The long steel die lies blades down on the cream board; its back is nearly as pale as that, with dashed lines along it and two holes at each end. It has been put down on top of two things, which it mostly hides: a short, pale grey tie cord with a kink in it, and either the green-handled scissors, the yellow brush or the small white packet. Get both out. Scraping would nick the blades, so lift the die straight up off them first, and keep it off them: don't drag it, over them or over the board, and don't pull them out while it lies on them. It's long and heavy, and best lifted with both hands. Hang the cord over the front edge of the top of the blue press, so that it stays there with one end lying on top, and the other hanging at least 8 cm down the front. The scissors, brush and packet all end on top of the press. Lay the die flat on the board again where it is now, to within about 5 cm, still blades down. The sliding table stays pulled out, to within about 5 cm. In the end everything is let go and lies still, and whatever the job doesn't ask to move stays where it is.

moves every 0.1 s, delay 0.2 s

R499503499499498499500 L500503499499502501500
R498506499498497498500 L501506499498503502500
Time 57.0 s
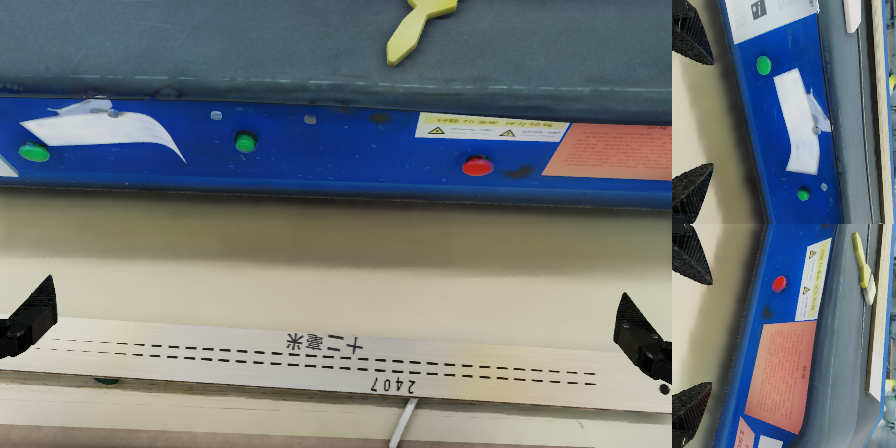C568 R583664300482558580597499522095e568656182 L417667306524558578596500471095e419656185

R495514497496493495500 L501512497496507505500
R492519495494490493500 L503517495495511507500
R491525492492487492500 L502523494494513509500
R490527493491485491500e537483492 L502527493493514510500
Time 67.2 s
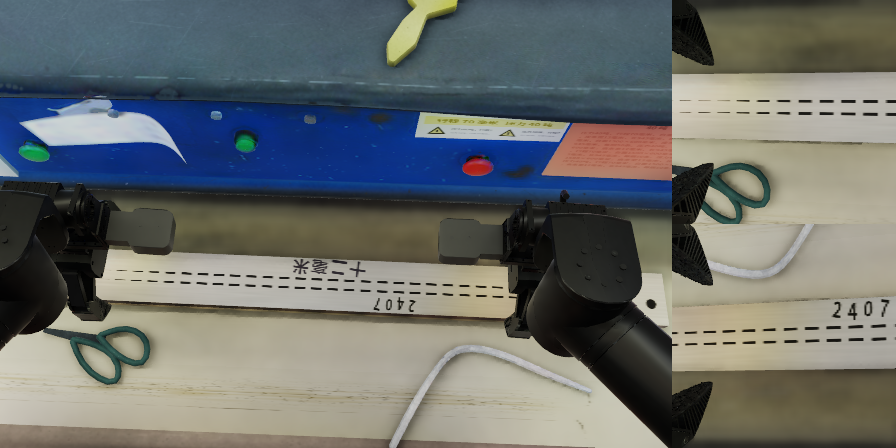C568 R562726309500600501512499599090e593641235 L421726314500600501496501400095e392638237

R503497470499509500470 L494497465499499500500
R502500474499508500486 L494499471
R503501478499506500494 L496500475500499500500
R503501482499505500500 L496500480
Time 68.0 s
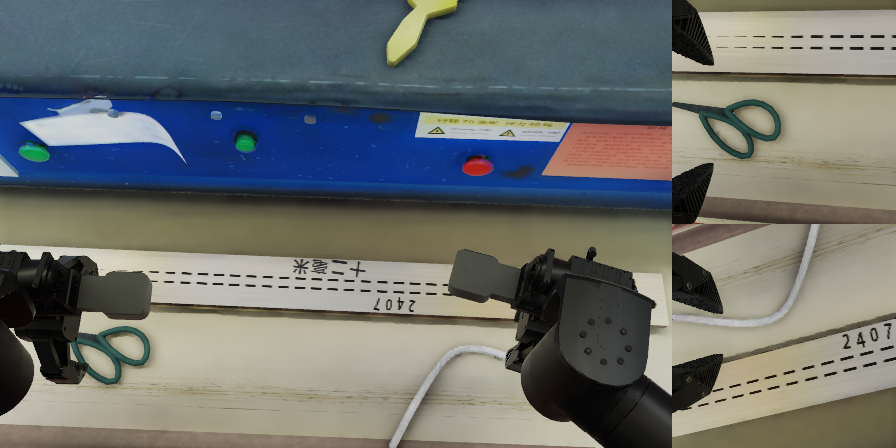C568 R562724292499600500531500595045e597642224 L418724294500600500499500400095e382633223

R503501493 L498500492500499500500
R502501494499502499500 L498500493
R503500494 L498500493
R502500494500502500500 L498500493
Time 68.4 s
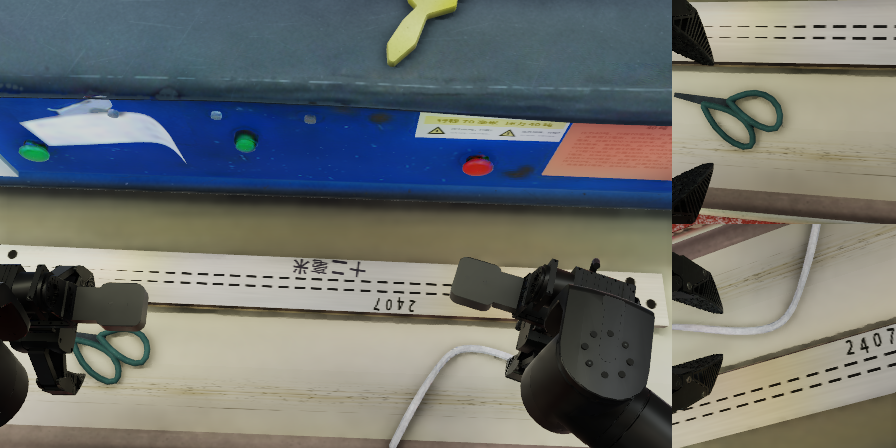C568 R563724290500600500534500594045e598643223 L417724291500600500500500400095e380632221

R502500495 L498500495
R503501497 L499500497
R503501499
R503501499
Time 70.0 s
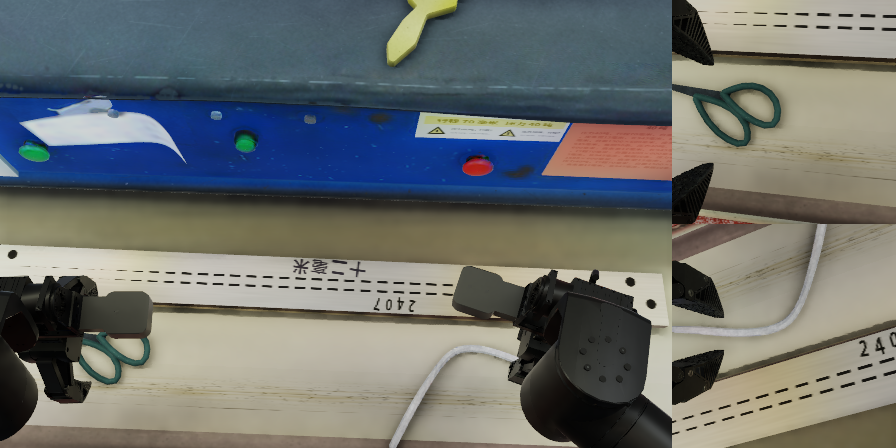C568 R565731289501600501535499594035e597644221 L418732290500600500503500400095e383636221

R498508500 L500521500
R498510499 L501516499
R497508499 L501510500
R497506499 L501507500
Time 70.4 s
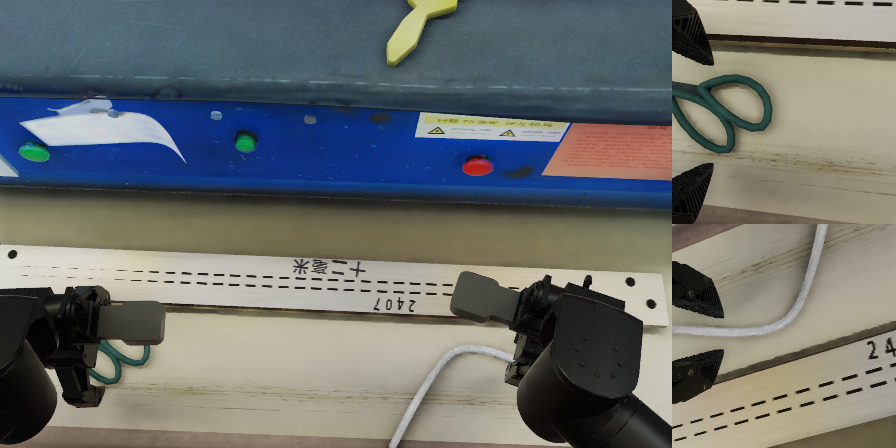C568 R565734289501600500535499594035e595646220 L418741290500600500503500400095e387640221

R498503500500500501464 L501503500
R498501499500500501464 L501501500
R499501499500500500475
R498500500500500500491
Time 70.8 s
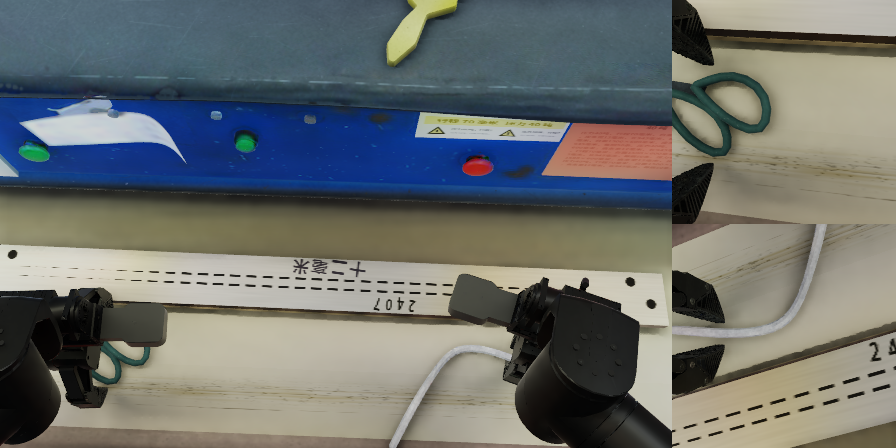C568 R564736289500600500535500594009e594646220 L418743290500600500504500400095e388641221

R498500500500500500491
R498500500500500500491
L502498500500500500488
L501496500500500500488
L501495500500500500482
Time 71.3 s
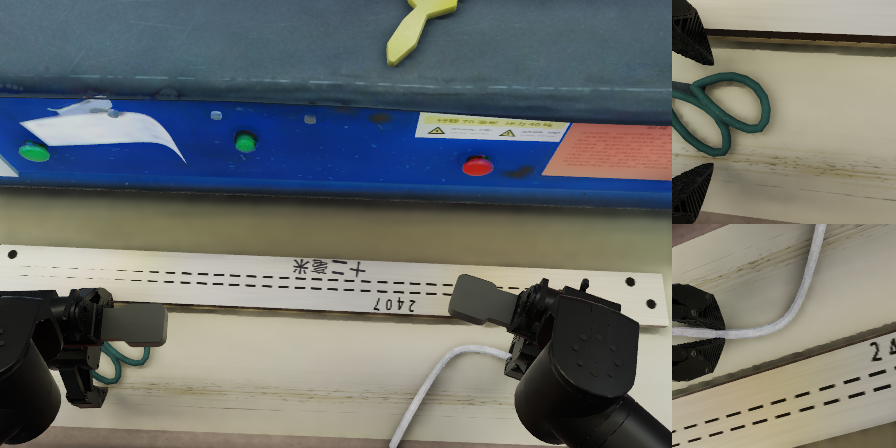C568 R564736289500600500535499594009e594646220 L419743290500600500503500400093e387641221

L499495500500499500487
L499496500500500500485
L498497500500500500490
L499498500500500500460
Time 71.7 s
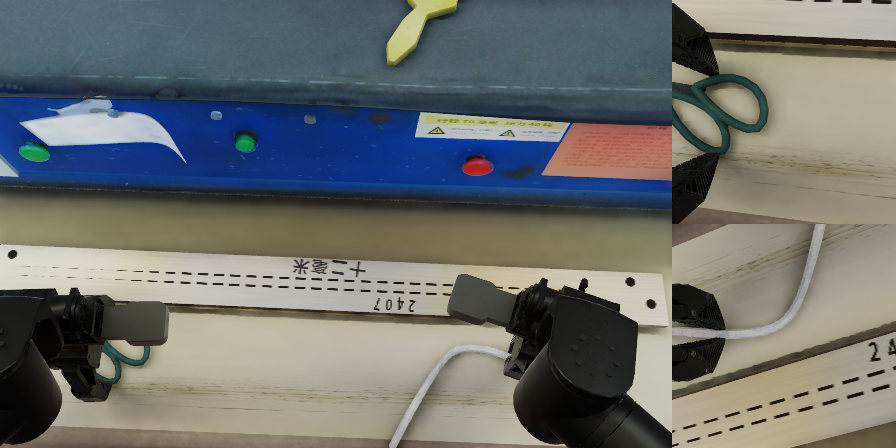C568 R564736289500600501535499594009e594646220 L419741290500600500503500400074e387640221

L499499500500500500460
L499499500500500500460
hold
hold
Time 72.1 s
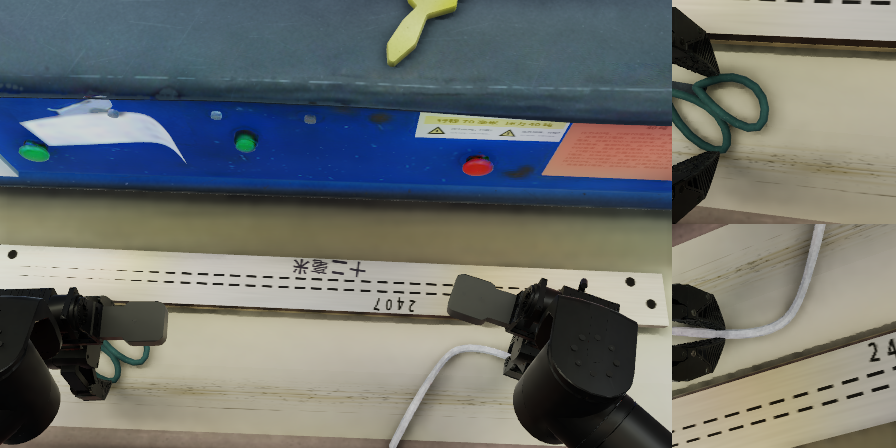C568 R564736289500600500535499594009e594646220 L419740290500600500503500400074e387640221

R500490500 L500490500
R501481500 L500480500
R503462503 L499463501
R504448503 L499450501
R504456506 L500457503
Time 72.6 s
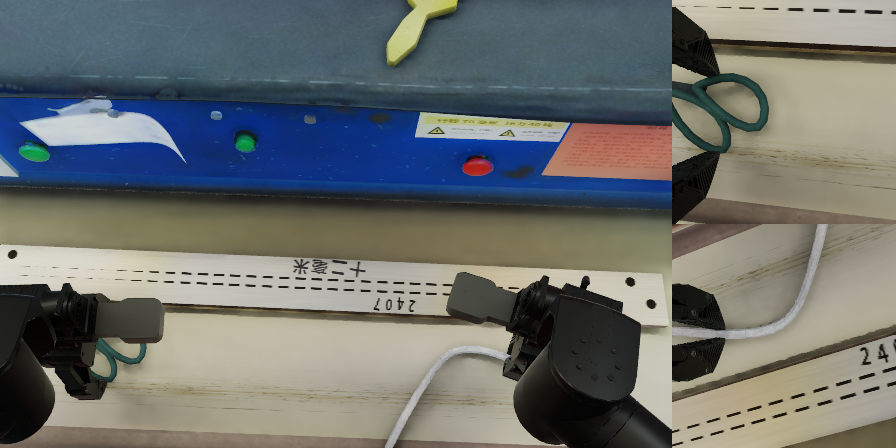C568 R563731288499600499535501594009e596645221 L419734289500600499503499400074e385638221

R505469506 L501470503
R504485503 L501486501
R503494504 L500496502
R503498501
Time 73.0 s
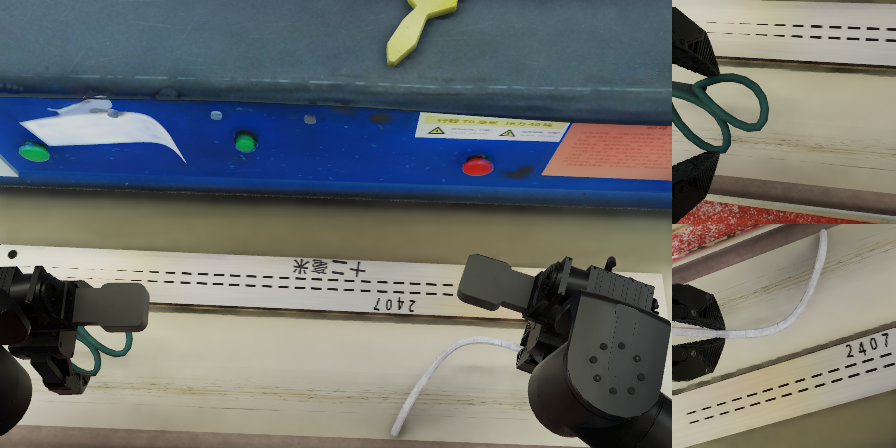C568 R563716289500600500535500594009e601640223 L419719290500600500503500400074e380632221

R503498501
R503499502
R503499502
R502499501
R502499501
hold
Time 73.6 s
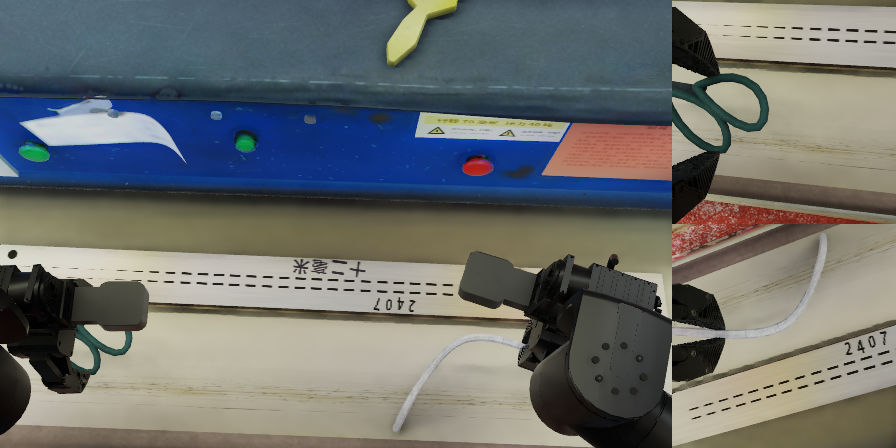C568 R564715289500600500535500594009e601639224 L419719290500600500503500400074e380632221

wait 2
R500496502500498500491 L501495501
R500492502500496499491 L501490503
R501483504501491498491 L503479507
R501477506501487498491 L504470510501501500490
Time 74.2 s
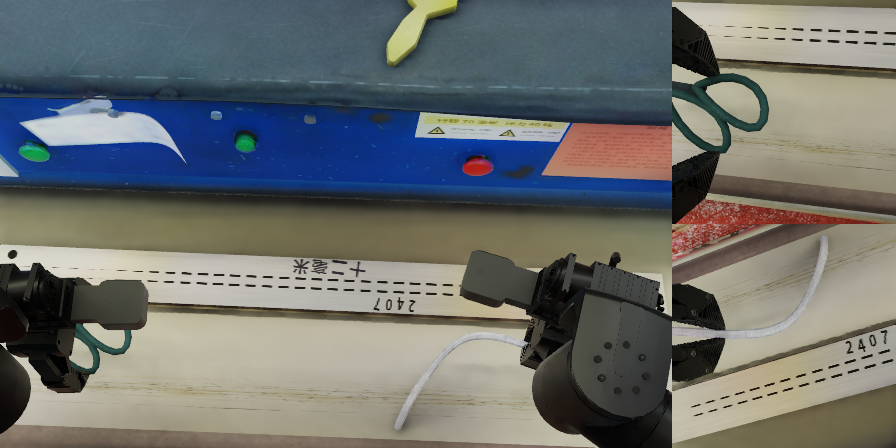C568 R564714289501600500533499594009e603638224 L419718290500600499503499400074e380631222

R503469509501484497491 L506461515
R503465510501482497491e519471513 L506456516502501500490
R504463511502481496491e520468513 L506454517503501500490
R506461513503481495491 L506454517503501500490
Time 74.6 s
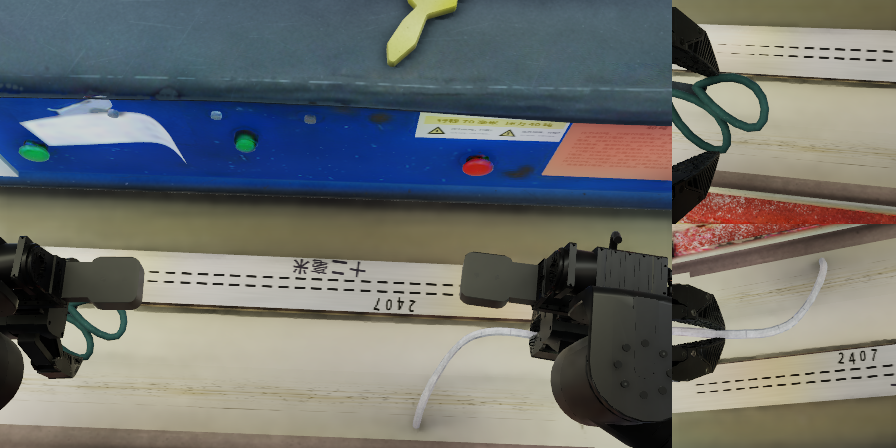C568 R564703291503600501511499599009e608631227 L421703294500600499502499400074e378628226

R504463511502482496491 L507454517e495480521
R503463511502482497491 L507454517502502500490e495477524
R504462511503482497491e514470505 L505454517502503501490
R504462511503482496491e513468505 L507454516
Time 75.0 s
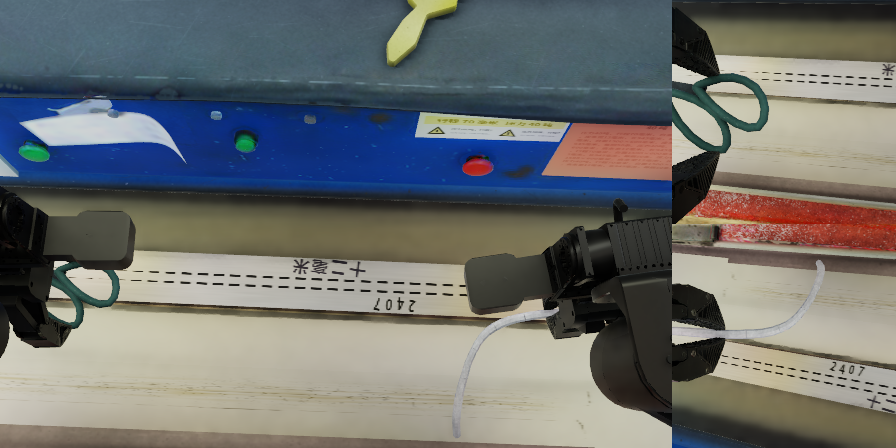C568 R565688295508600505482496598009e614620231 L423685300500600501501501400074e377622233

R505462512503481496491 L507455516502501500490
R504462512502482496491 L508455517503502500490e496464524
R505461512502483496491 L505453517503502500490
R503462512503482497491 L505451518503501501490
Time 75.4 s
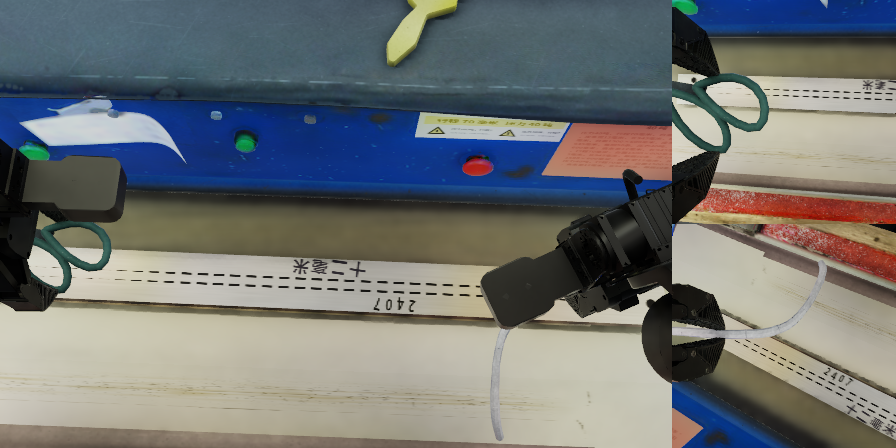C568 R566673299511599510456496590009e618610232 L426667305500600502499502400074e377613242

R505462513503482497491 L505455518e501459520
R506462512502483496491e505476503 L504456520502501501490
R505462514503483496491e503477506 L504466527
R505462516503483496491 L505476531
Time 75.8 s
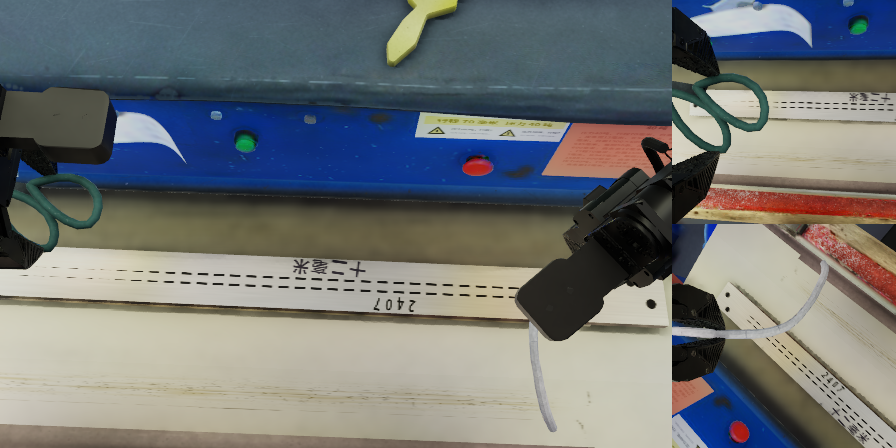C568 R566660302511598514435496576009e620603233 L428652311500600503498503400074e377600249

R505472521502488497491 L505490533
R503481526502492499491 L505498536
R500489521501494500491 L504503528
R501494526500497500491e492493517 L504503526e511489513
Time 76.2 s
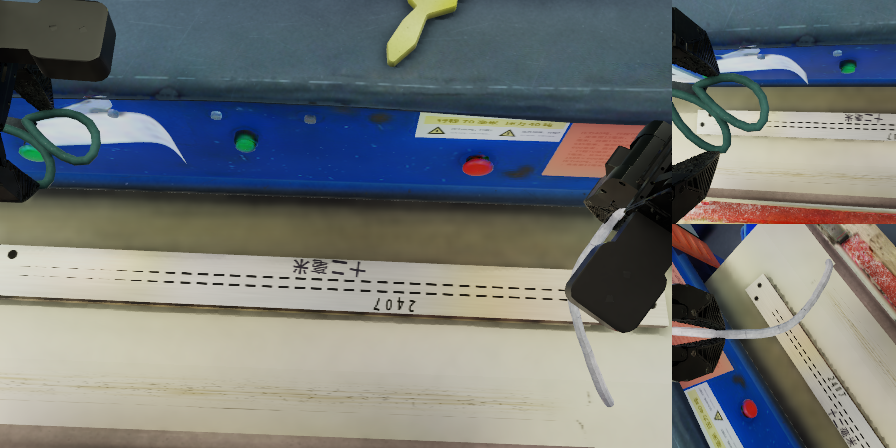C568 R568647310512597520419498559009e619597237 L430644326500600505497505400074e383593258

R501499533e489493523 L504504529e513486514
R501499536501499499491 L502501530
R500501536 L503503528
R499504536 L504504528
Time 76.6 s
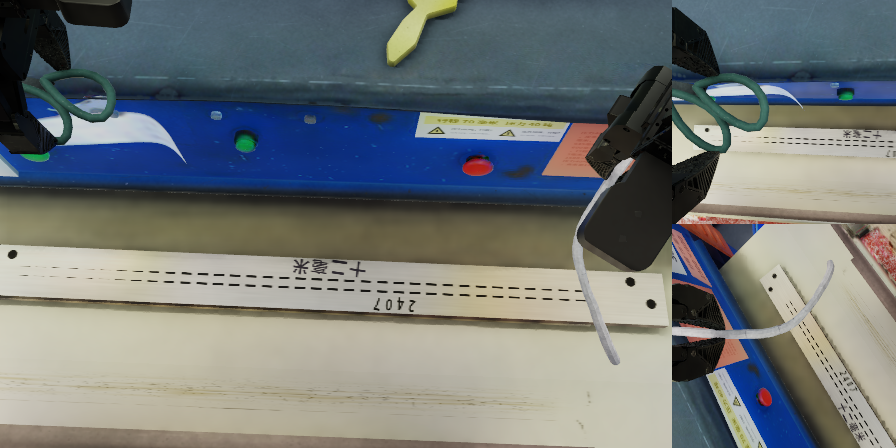C568 R569646322512597521417498556009e615596244 L431645337500600505497505400074e389590265

R500505536 L504504529e519491515
R498503523e490490515 L503503518e511488509
R498503523e489487516 L500502518
R503502532 L502505524
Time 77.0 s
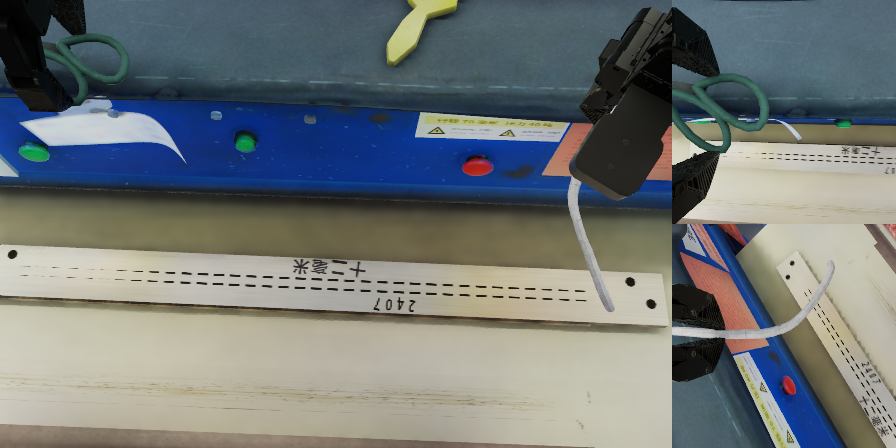C568 R569648334511597521417498556009e609596253 L433646348500600505498505400074e396589270

R501502529 L503506521
R498504525 L502508516
R499505525 L502510514e513497507
R499504516 L502508508e508495504
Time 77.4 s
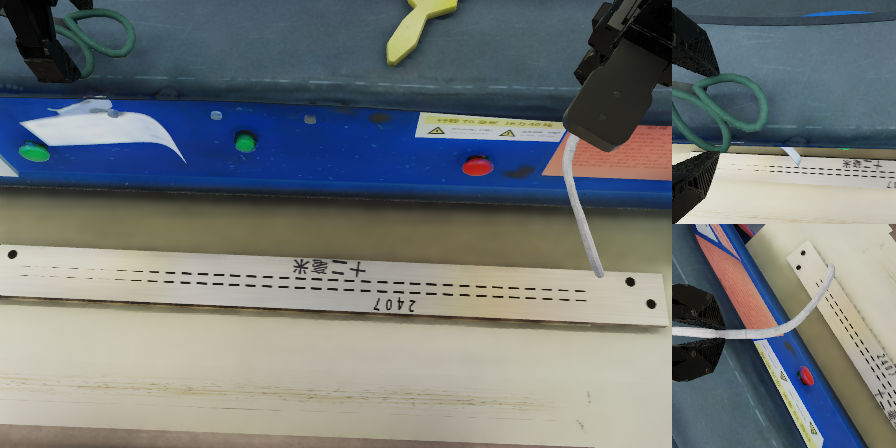C568 R570648344512597521417498556009e604593259 L433647356500600505497505400074e402587274

R498503513e489491510 L499506507
R499504515e488490511 L500507507
R501503514 L502509505
R499503508 L502507502
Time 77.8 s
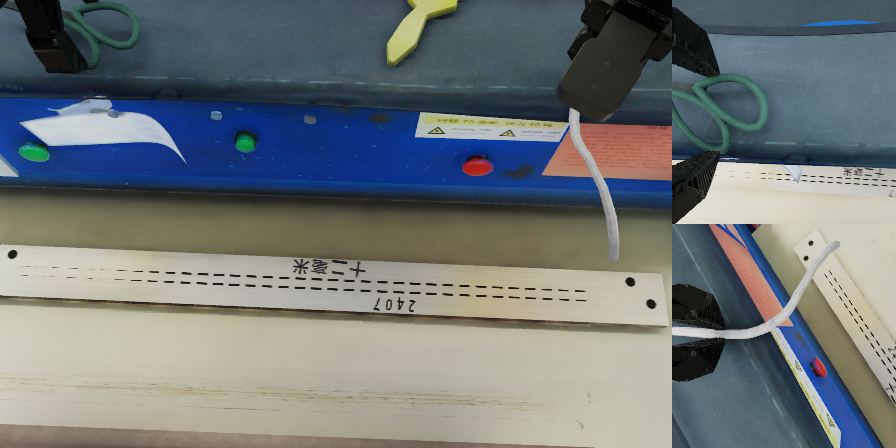C568 R570650352512597521417498556009e598591264 L433651360500600505498505400074e406587276

R499503506 L501505501
R499504507 L501505502e502496501
R499504507 L501506502e502496501
R499505506 L499503503
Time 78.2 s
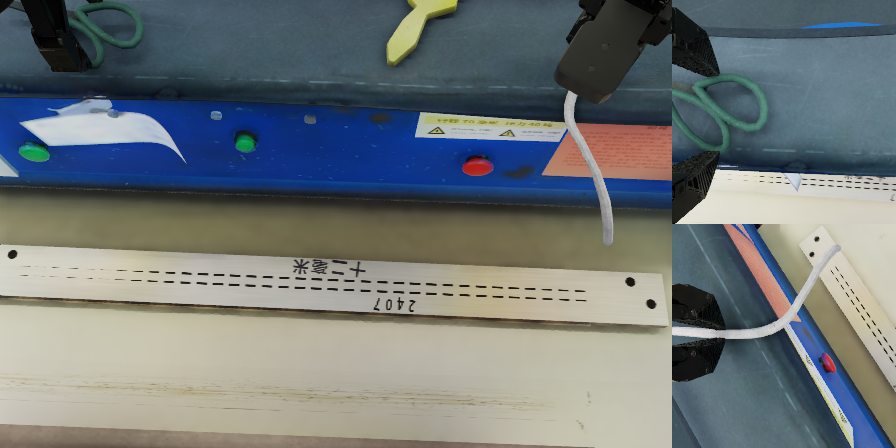C568 R570650356512597521417498556009e595590267 L434653361500600505498505400074e408587277

R499505505 L501503502
R500505505 L502504502
R500505505 L501505502
R500505503 L501504500
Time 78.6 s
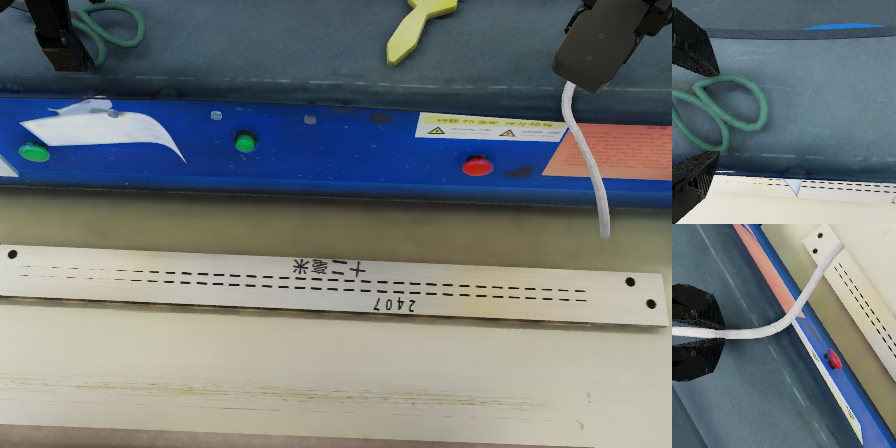C568 R570650358512597521417498556009e593589268 L433654362500600505498505400074e409586278

R500505501499500500514e497495502 L501503499500501500522
R499504500e498496501 L501502499500501500522
R500502499499500499496 L500502499500500500519
R499500500500500500492 L500502499500500500510
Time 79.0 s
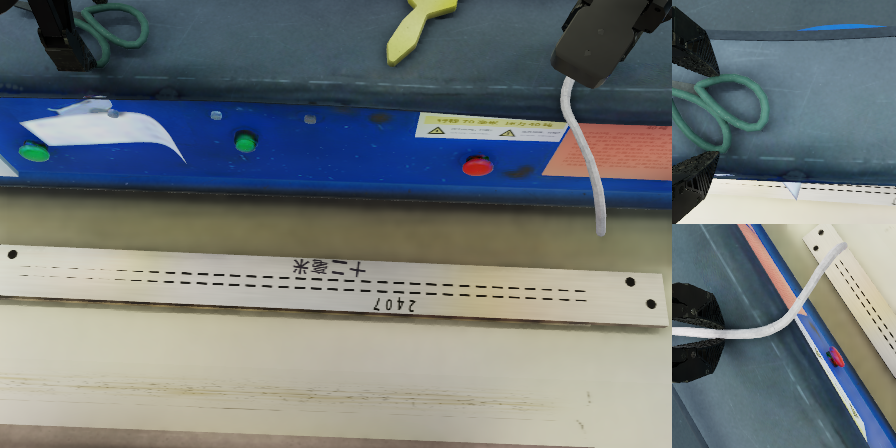C568 R570652359511597521417498556017e591588269 L434654363500600506497506400085e409587278

R500500501500500500494 L500502499
hold
hold
hold
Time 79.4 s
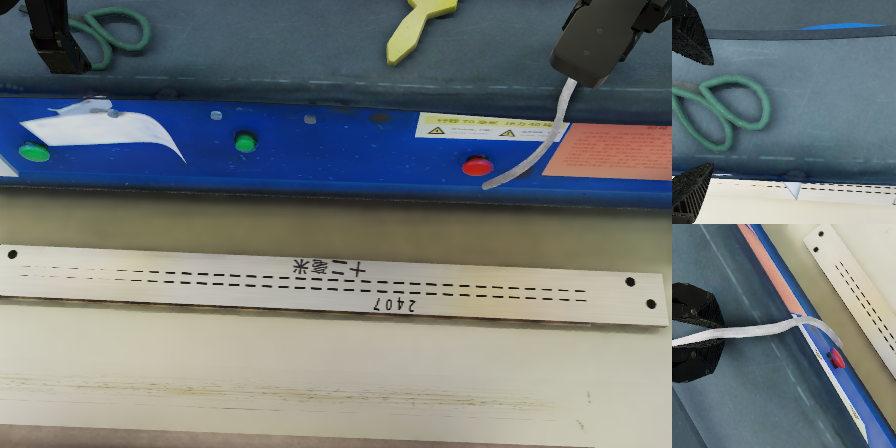C568 R571651359512597520417498556011e591588269 L434655363500600506497506400095e409587278

hold
hold
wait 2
R500496499500500500535 L500496499
R500491498500500500535 L500491498
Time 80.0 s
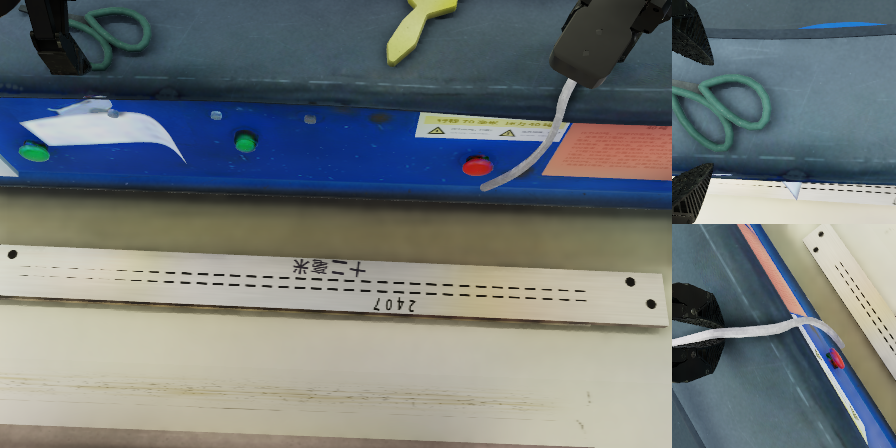C568 R570652359512597520417498556011e591588269 L434655363500600506497506400095e409587278

R500482494500500500526 L500481494
R501476490500501500510 L499475491
R502477481501503501540 L498476481
R502482472501504501540 L497480473
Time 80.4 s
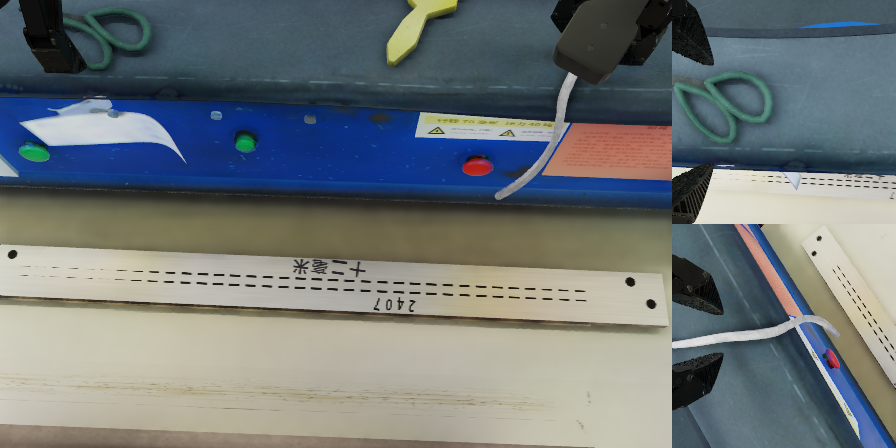C568 R570646357512597520417499556044e594587268 L434649360500600505497505400095e405585276

R503490477500503500540 L498487479
R503499475499504501523 L498492477
R502502467499505501511e524496477 L497496469e477491483
R503502462499505501500e526494474 L495497465499501500500e475490480
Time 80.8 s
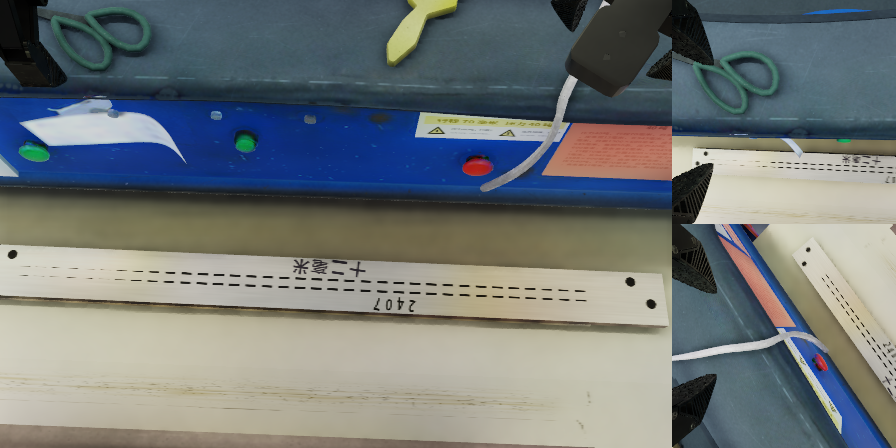C568 R570641348512597520420497560086e601586262 L433644351500600505497505400095e398582271

R504500477499503500500 L496496479
R504500477499504500500 L497497479
R502501468499506501500 L497498470
R502503462499505501500 L496498464
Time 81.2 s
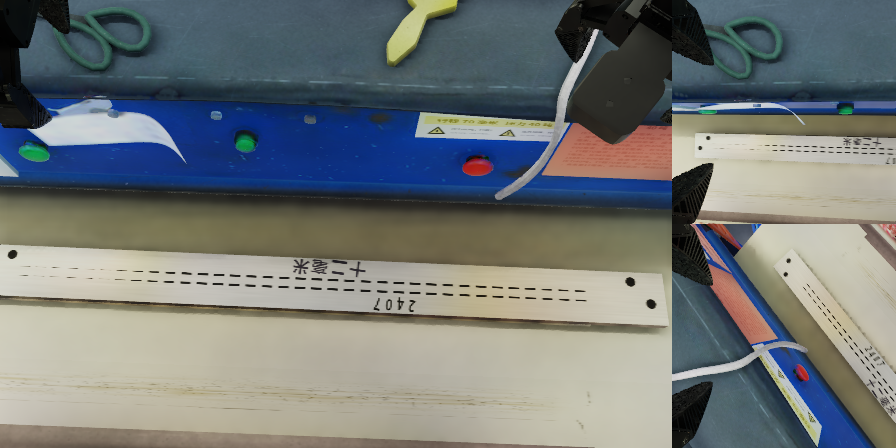C568 R570641336511598518425497566094e610585253 L431644339500600504497504400095e389580264

R503503474500503500500 L498498476
R503502474499504500500 L498498477
R502502467499506501500e514494478 L497498470
R502502462499506501500e515493474 L496498465e484495479
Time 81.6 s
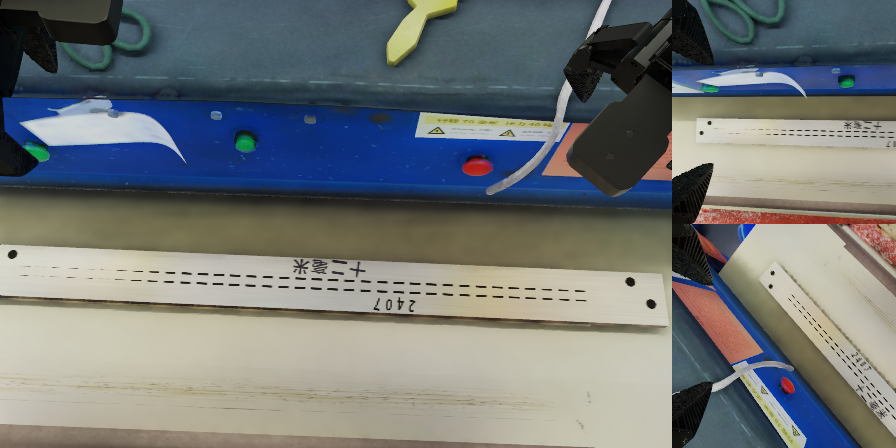C568 R570642325511598517428496570094e615585246 L430643328500600504497504400095e383579258

R503500476500503500500 L497498477e490493486
R503506478500505501500 L496504481
R503513471499508502500 L495512476
R502513473498506501500 L496511478
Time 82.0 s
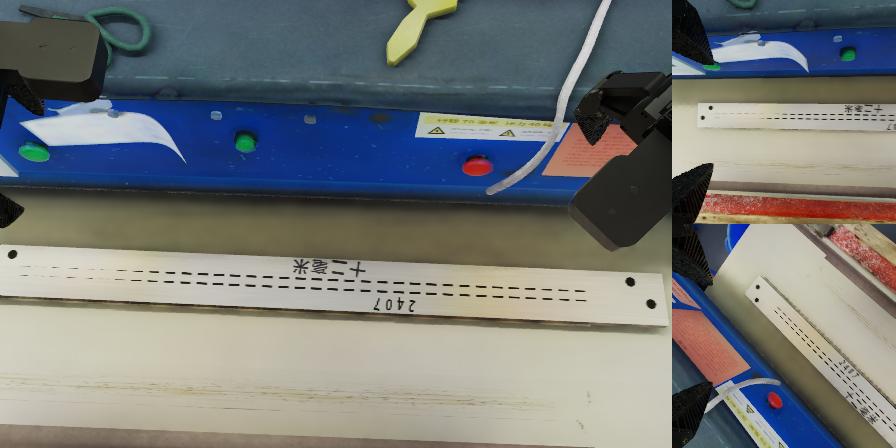C568 R570643313511598515435495576094e620584238 L429644316500600505496505400095e377579251

R503522484498507501500 L496520488499500500500
R503531491498509502500 L495530496
R503532490497508501500 L495531495
R503532495498507501500 L497531498498500500500
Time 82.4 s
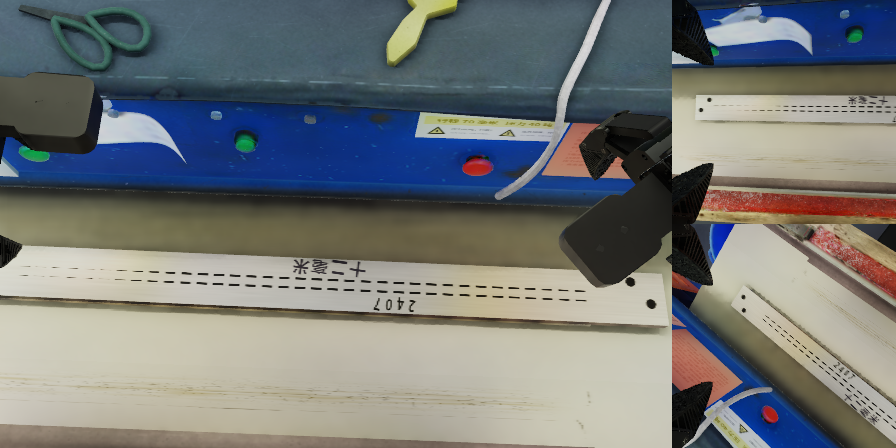C568 R571651306509599513444495583094e622586234 L427652310500600505497505400095e375582247

R502535499498508502500 L497534502
R503538500498509502500 L496537503
R502526499498505501500 L497524501
R502527498498505501500 L497524501
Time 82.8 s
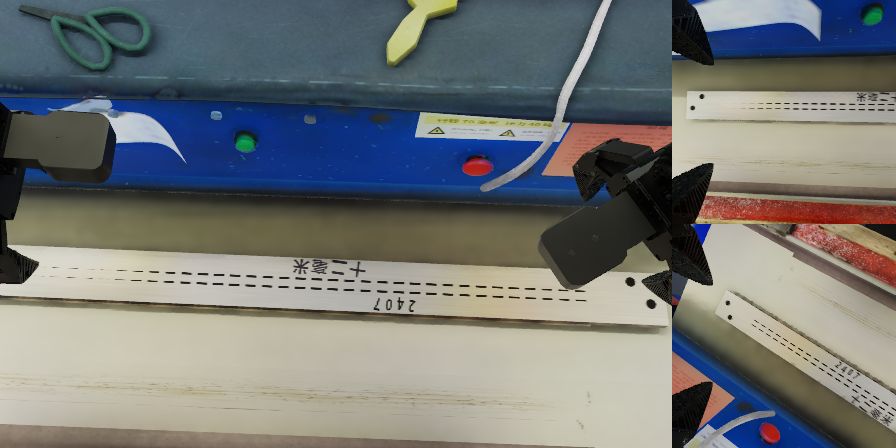C568 R572664306508599511454494589094e621589235 L425666311500600504497504400095e375586247

R502532503499508501500 L497530505499501500500
R503539500497509501500 L496537502
R501526499498505501500 L497525501
R501526498498505501500 L497525501
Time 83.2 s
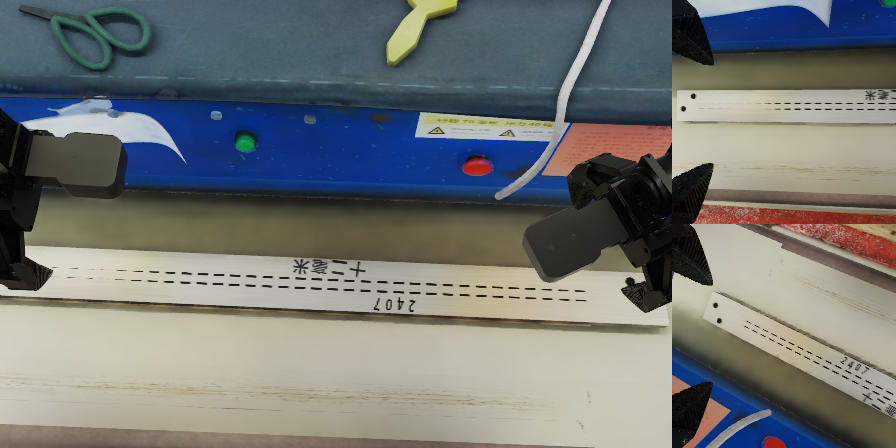C568 R573676308507599508463495593094e620593237 L424677313500600503496503400095e375590249

R502532502498508502500 L497531505
R503539500497509502500 L496537503e506519505
R502527498498506501500 L498525501e504516503
R501527498498506501500 L499524502
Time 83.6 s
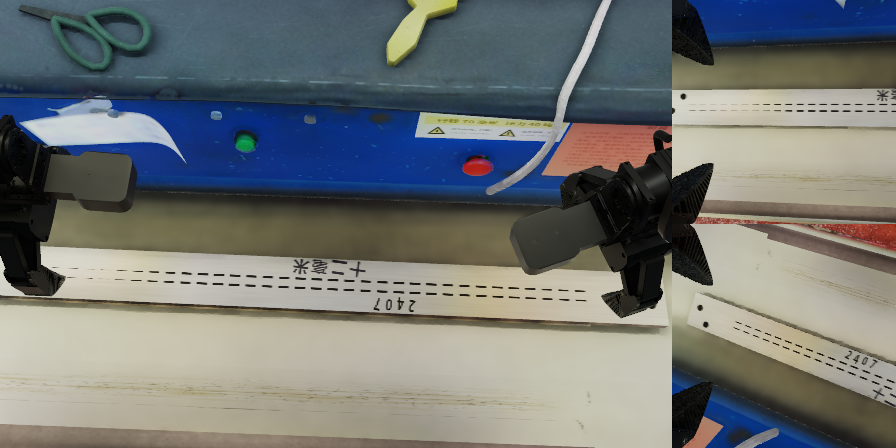C568 R573685309506600507471495596094e618596239 L423687314500600503496503400095e377593250

R502532501499508501500 L498530506499500500500
R503538500498508501500 L496536504
R501526498498505501500e494517503 L497524502
R501526499498506501500e493518502 L497524501
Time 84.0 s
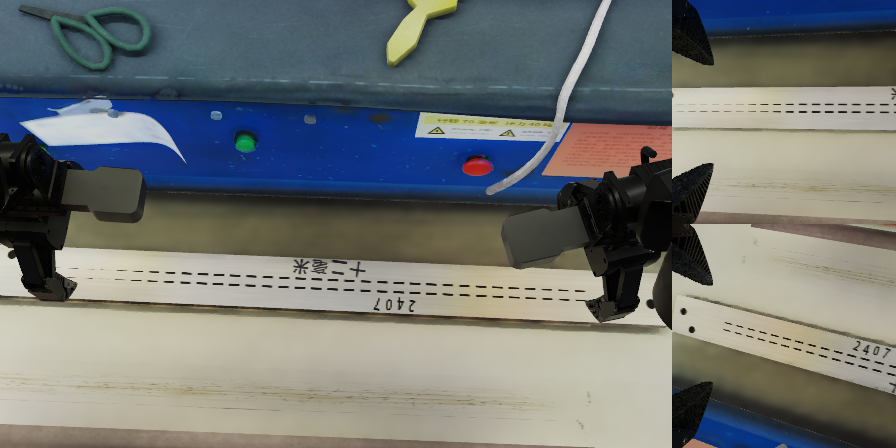C568 R574699310504600505482496598094e615602242 L421701316500600502496502400095e379599252

R501533501498508502500 L497531505
R502537499497509502500 L496535503
R501525499498506501500 L497525501
R501520500499505501500 L498520501
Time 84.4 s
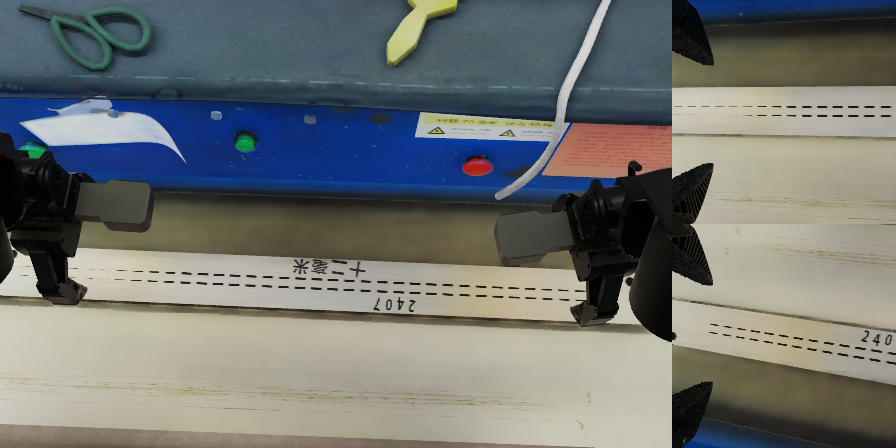C568 R575711311502600502492498600094e612608244 L420712317500600501496501400095e382604254

R501520501499505501500 L498519503
R502519500499504501500 L498518502e506514501
R500515499499503501500 L499514501e505512501
R500512499499503501500 L501512501
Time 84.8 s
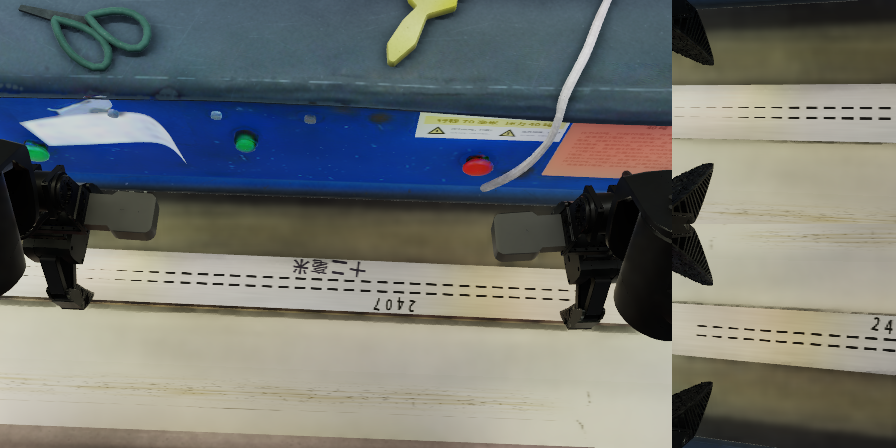C568 R575718312501600501498499600094e609613246 L419720318500600501496501400095e384608256

R500510500 L501509503
R500506499 L500504502
R500505499500502500500 L500503502
R500506499 L500504502
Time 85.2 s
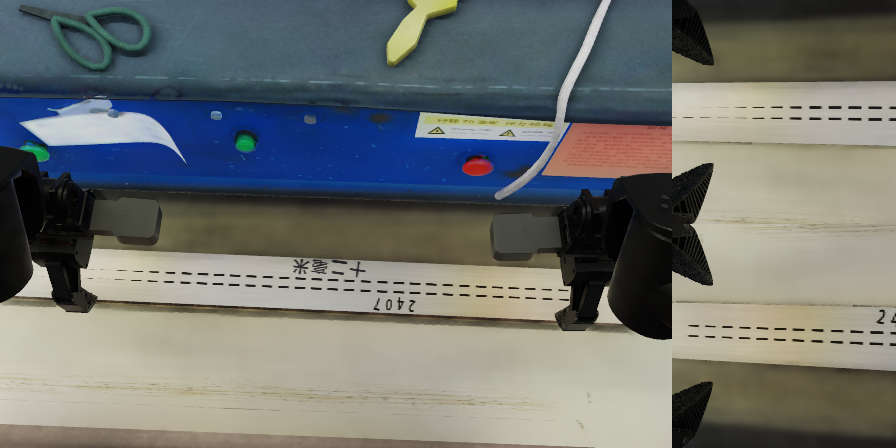C568 R576722312501600501501499600094e608615246 L418723318500600501496501400095e385611256

R500507499499502500500 L501506502
R500507499 L501506502499500500500
R500506500499502501500 L501505502
R500504499 L500503501
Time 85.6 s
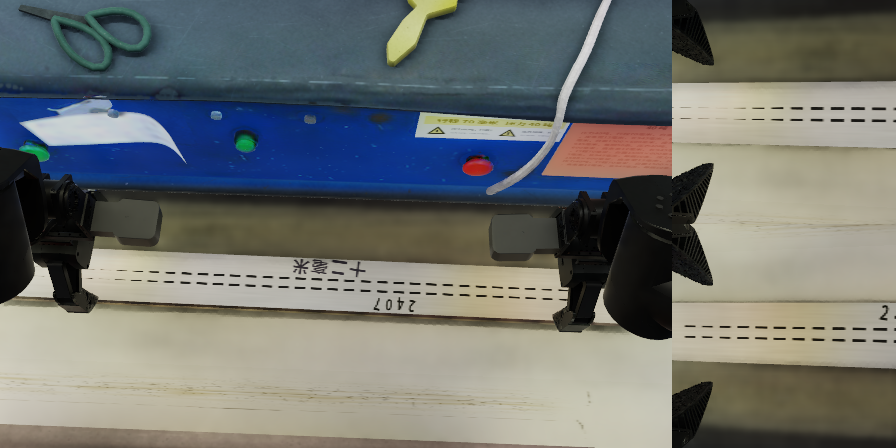C568 R576724312501600500503500600094e607616247 L418726318500600500496500400095e386612256

R500502499
R499501499
hold
hold
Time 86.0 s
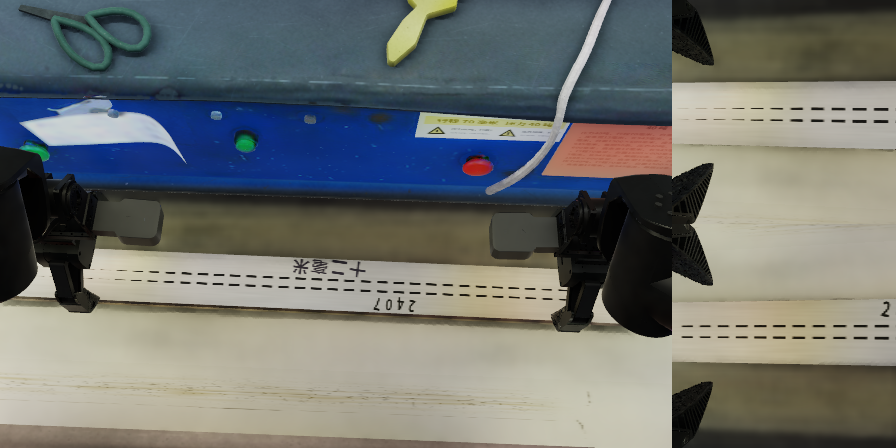C568 R576725312500600500504500600094e607616247 L418726318500600500496500400095e387612257

hold
hold
hold
hold
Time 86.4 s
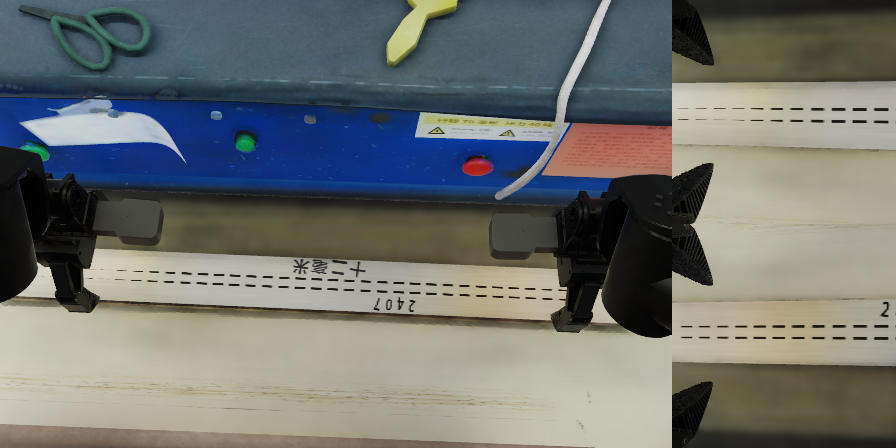C568 R576725312500600500504500600094e607616247 L418726318500600500496500400095e387612257

hold
hold
hold
hold
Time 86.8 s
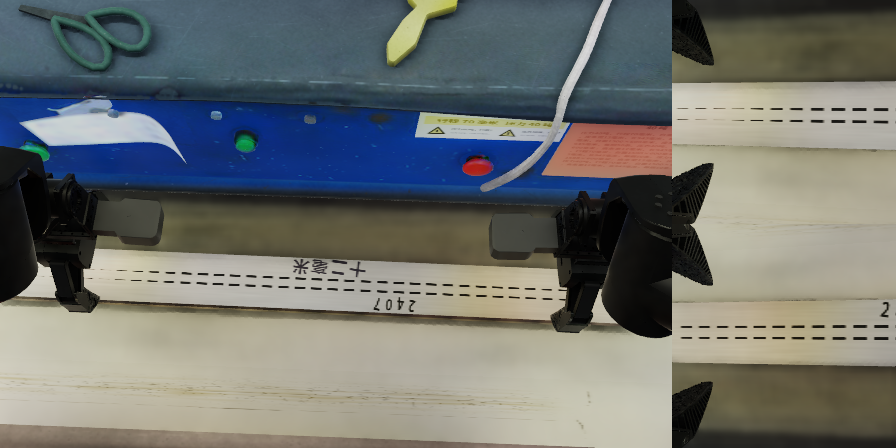C568 R576725312500600500504500600094e607616247 L418726318500600500496500400095e387612257

hold
hold
hold
hold
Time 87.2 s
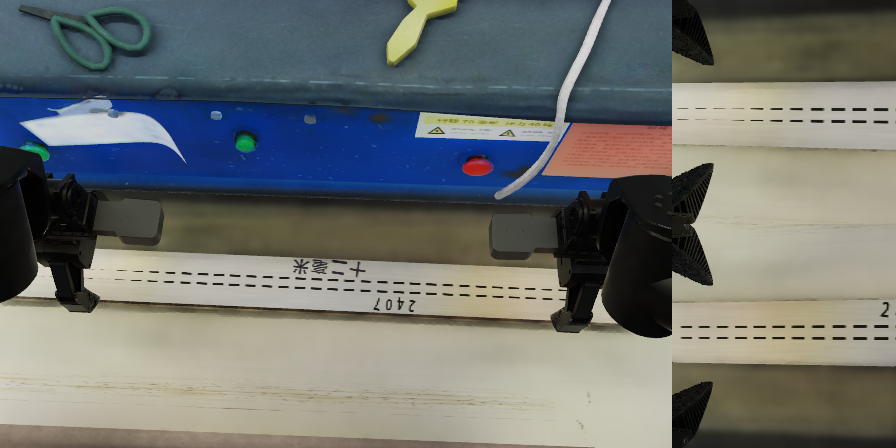C568 R576725312500600500504500600094e607616247 L418726318500600500496500400095e387612257

hold
hold
hold
hold
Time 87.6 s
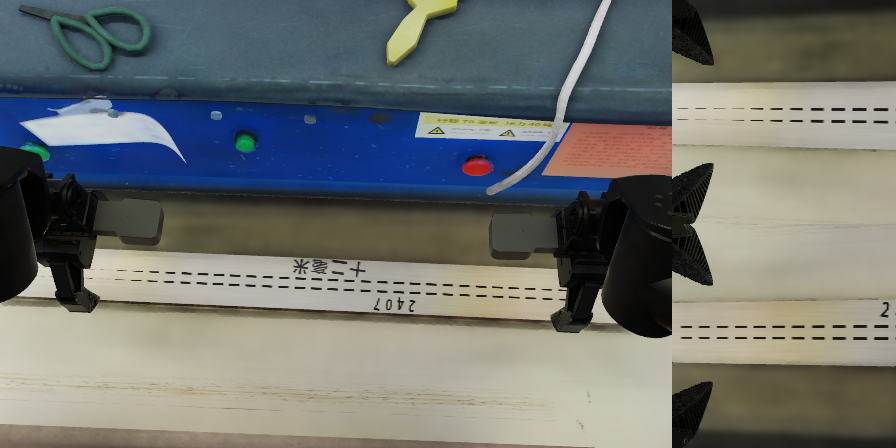C568 R576725312500600500504500600094e607616247 L418726318500600500496500400095e387612257

hold
hold
hold
hold
